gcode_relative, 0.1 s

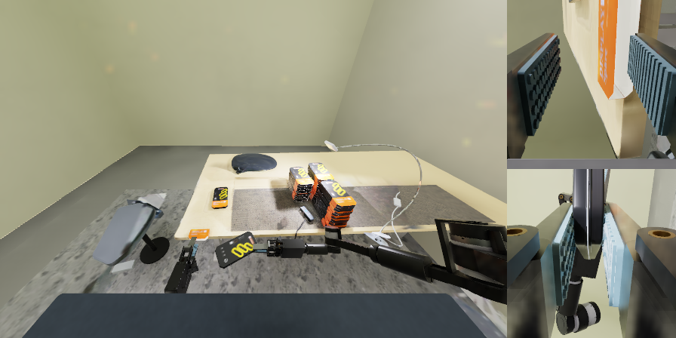R 416 -12 44, 1 100 0, 0 0 -100, 14. L 440 277 38, 98 4 -19, -19 0 -98, 39. Base. Camera 103 0 705, 81 0 -58, 0 -100 0

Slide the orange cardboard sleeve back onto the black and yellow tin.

T1 G91 G1 X0.0 Y0.0 Z0.0 A0.0 B0.0 C0.0 S0.0
T2 G91 G1 X0.0 Y0.1 Z-0.7 A-0.1 B-0.8 C0.0 S38.1
